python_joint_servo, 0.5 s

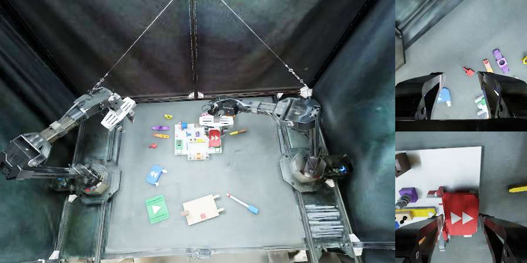R joints -32 24 2 13 69 57, 179 -79 48, -22 3 -98, -6 -100 -2, 52. L joints 51 -17 29 1 78 -92, 195 304 171, 0 0 -100, 79 -62 0, 45. Camera -269 8 1036, 44 -1 -90, -5 -100 -2
right.servo_j([-0.562, 0.427, 0.031, 0.235, 1.200, 0.991])
right.gripper.move(0.052)
left.servo_j([0.891, -0.290, 0.499, 0.011, 1.367, -1.613])
left.gripper.move(0.045)

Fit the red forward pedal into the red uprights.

right.servo_j([-0.578, 0.450, -0.001, 0.291, 1.229, 0.956])
right.gripper.move(0.045)
left.gripper.move(0.046)
